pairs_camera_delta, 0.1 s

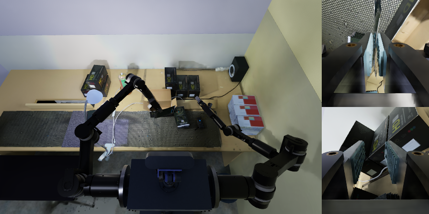R 294 -63 1369, -42 -66 63, 60 32 73, 27. L -4 22 1247, 32 42 85, -43 -73 53, 6. Camera 1300, -2 -53 -85

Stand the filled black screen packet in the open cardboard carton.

R: position x=+0 y=+0 z=+0 grip=+1 | L: position x=-6 y=-9 z=+2 rotation rx=+1.1 ry=+2.2 rz=+3.4 grip=-2
